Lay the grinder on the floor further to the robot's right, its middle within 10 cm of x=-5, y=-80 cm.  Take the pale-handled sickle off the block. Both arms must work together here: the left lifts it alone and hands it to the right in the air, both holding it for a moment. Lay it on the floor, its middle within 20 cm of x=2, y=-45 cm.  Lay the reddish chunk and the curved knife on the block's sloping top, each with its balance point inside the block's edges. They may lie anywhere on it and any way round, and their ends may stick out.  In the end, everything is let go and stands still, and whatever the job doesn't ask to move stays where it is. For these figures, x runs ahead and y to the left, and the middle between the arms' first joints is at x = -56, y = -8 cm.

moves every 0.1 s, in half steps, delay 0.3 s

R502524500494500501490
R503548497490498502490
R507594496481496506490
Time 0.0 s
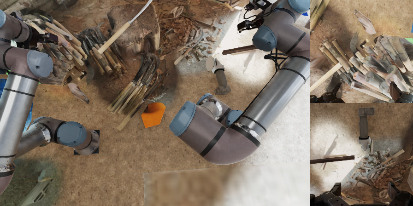C567 R606664408499586550400503494087 L375666394497588548400500493087

R509630496475494508490
R513662495468492511500
R513684493464492512500
R514696491460492513500
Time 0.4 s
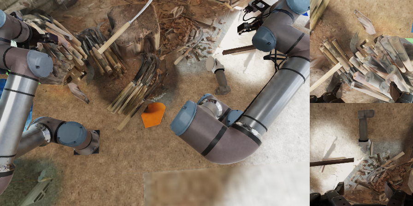C567 R606669408498588547400501493077 L375666394497588548400500493087

R514704491460492513500
R514706491458492514500
R514708491458492514500
R514704489460490513500
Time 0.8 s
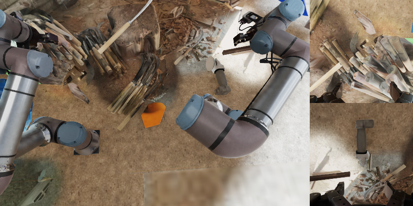C567 R608687407493593536401496491077 L375666394497588548400500493087

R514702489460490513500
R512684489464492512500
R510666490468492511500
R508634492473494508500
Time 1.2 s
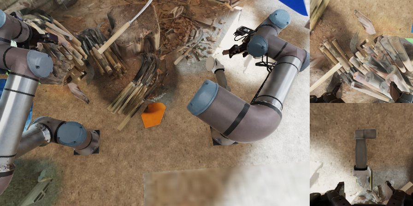C567 R610715406486598517401488488077 L375666394497588548400500493087

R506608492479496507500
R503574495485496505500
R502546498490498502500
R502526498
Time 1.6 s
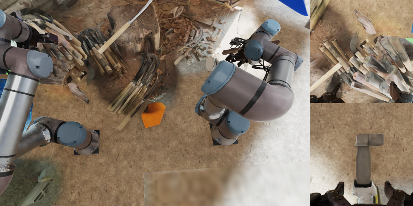C567 R611733405481598504402482488077 L375666394497588548400500493087

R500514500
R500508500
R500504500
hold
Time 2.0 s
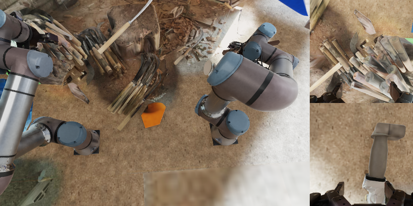C567 R612742405480598498403479487077 L375666394497588548400500493087

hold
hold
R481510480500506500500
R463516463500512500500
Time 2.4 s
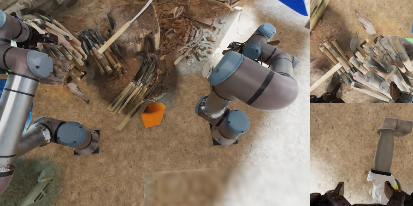C567 R612742405480598497403479488077 L375666394497588548400500493087

R439526440500518500500
R421532423500524500500
R419540422500526500500
R422546427500524500500
R439556446500518500500
R450562462502512500500
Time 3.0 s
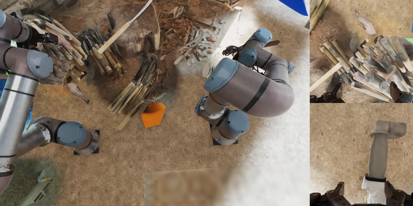C567 R607745400479598498402479493077 L375666394497588548400500493087

R464568477502506500500
R473572488
R478572495
R481572498
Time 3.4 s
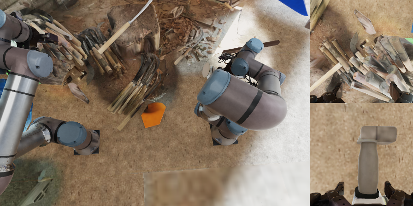C567 R598750392479598500402479502077 L375666394497588548400500493087

R485554499
R490536500
R494522499500500502460
R496512499500500502460
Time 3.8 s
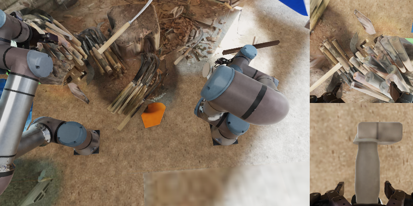C567 R595759390480598501402480503077 L375666394497588548400500493087

R498506500500500502460
R500504500500500500460
R500502500500502500460
R500498498500502498460
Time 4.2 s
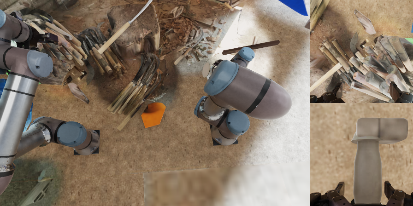C567 R594763390479598501402479503076 L375666394497588548400500493087

R496494499500502498460
R496494499500500498460
R498494500
R498496502
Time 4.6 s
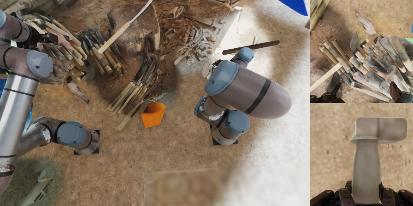C567 R593763390479598501402479503050 L375666394497588548400500493087

R500496502
R501496504
R501496504
R501496504
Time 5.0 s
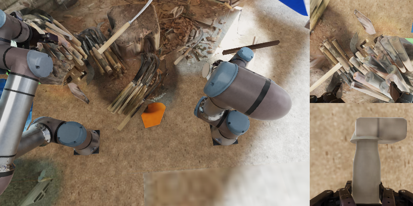C567 R593763390479598500402479503050 L375666394497588548400500493087

R501496504
R501496504
R503496503
R503496503
R503498503
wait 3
R500472500
R500442500
R512398508500504502490
R526364517500508502490
R567378540500530500490
R602400563500552500490
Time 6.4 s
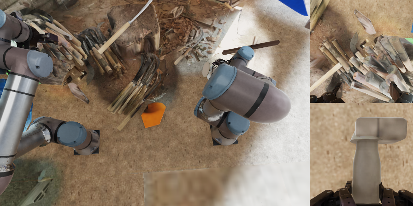C567 R593760390480598500402480503050 L375666394497588548400500493087

R640434583500572500490
R666460600500586500490
R682478609500592500490
R692486617500596500490
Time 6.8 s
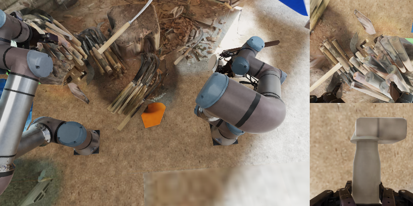C567 R600746395479598503403479513050 L375666394497588548400500493087

R697492618500596500490
R699494619500596500490
R699496619500596500490
R701496619500596500490
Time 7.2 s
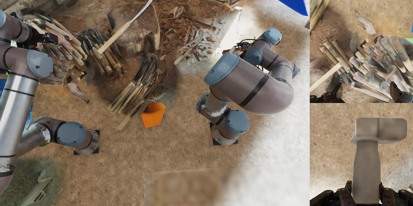C567 R620742407482598510414479547050 L375666394497588548400500493087

R690502613500594500490
R678506606502592500490
R646530586502574500490
R618554568502556500490
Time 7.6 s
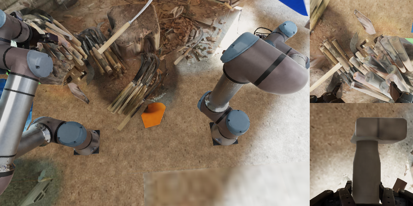C567 R641741420486598515436480574050 L375666394497588548400500493087

R578578546500536500490
R547594528500520500490
R526590515500510500490
R514580507
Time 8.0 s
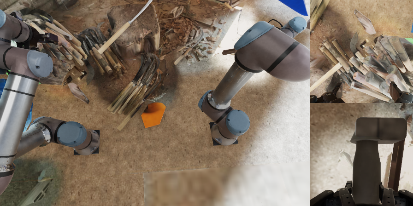C567 R662744433493598520467479592050 L375666394497588548400500493087

R504570501
R502560500
R502544498
R500530498
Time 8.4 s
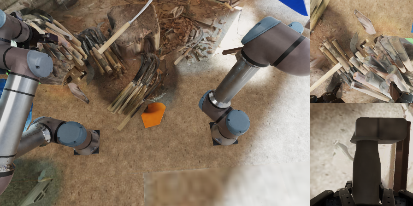C567 R666753436494598520473479594050 L375666394497588548400500493087

R500518498
R500510498
R500506498
hold
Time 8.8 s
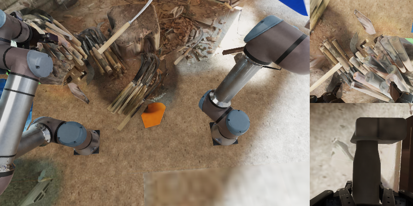C567 R667760436494598520473479594050 L375666394497588548400500493087

hold
hold
hold
hold
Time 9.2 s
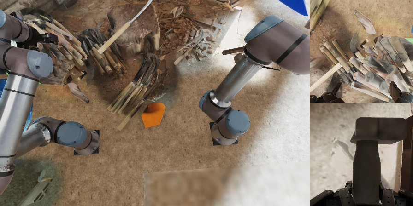C567 R667761436494598520473479594050 L375666394497588548400500493087

hold
R500498500500500500528
R500498500500500500528
R500498500500500500528
R500496500500500500528
R501470494500500500521
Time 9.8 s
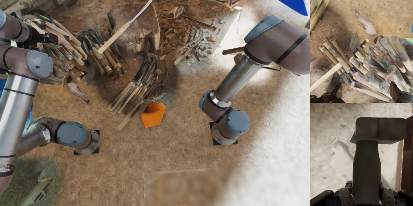C567 R667761435494598520473479594050 L375666394497588548400500493087

R503442487500500500505
R503394479
R504354470
R469334472496496501500
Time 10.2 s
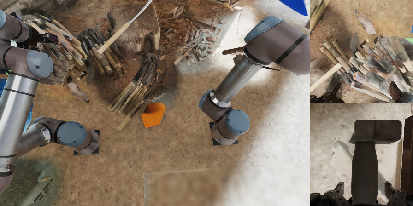C567 R667760435494598520473479594078 L375666394497588548400500493087

R433326476492490502500
R382348488488484503500
R342372501484480504500
R313396509483476506500
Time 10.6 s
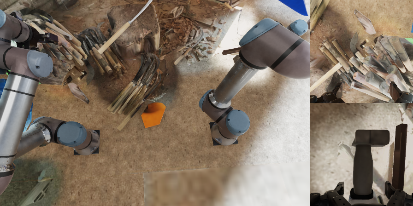C567 R666745433494598520473479594078 L375666394497588548400500493087

R298410515481476506500
R290418516479474507500 L528500506500508500472
R287422517479474507500 L556502512500514500472
R285424518479474505500 L604504524500528500472
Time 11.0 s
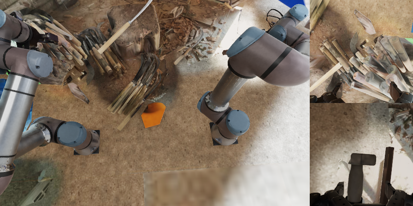C567 R650729432491599514466484593078 L375666394497588548400500493087

R285426518479472505500 L642506531500538500490
R285426518480472504500 L671514550500548500486
R285426518480472504500 L689524564500554500500
R283426518479474507500 L682544590502556502500
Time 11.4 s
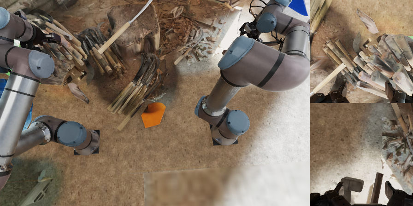C567 R625719435488599505457491590078 L381666395499588548400500499066

R283428518479474507500 L675560610505556503500
R283430518479474507500 L649580633507554505500
R280432517479472507500 L630594649510552506500
R280440517479472507482 L606606663510548506500
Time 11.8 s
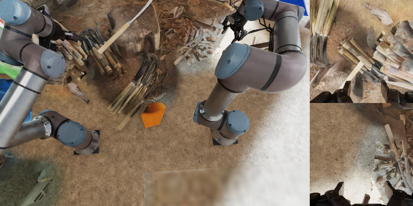C567 R599710438486599495447496585078 L402668403509588547402500519059

R278446517477472507482 L592614670512546506500
R276456518479476507482 L578618673512544506500
R275466520479480507490 L573620676512544506500
R275478520479482509500 L568620675512542506500
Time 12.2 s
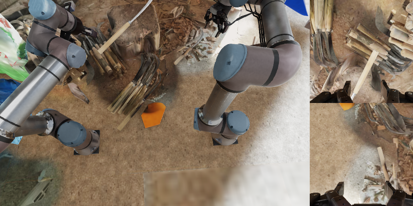C567 R573702440484598485438502579078 L419678420518586547409497540059

R275490520479484509500 L568616675512542506500
R291498518481486508500 L561608663512538506500
R307502515483486508500 L556598649509534504500
R341504511485490507500 L546582621509528504500
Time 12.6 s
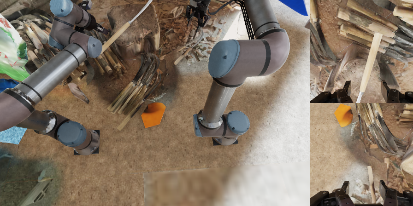C567 R550697443483596477432505573060 L427691438524585547416493554059

R371506509489492507500 L537566598507522503500
R413506505493494504500 L525544566504516501500
R445504502495496503500 L516528542502510502500
R469504501 L507514523
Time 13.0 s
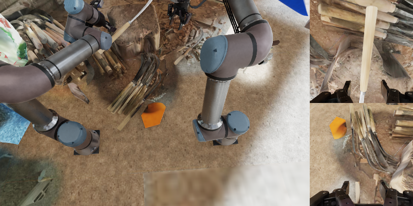C567 R524696445481593469427508568060 L435705459530583547427489567059

R484504500 L503506512
R491504498 L501502506
R495504497 L501500504
R498502498
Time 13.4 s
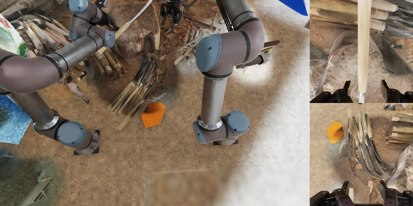C567 R516697446480592466426508567060 L437709465532583546430487571059

hold
hold
hold
hold
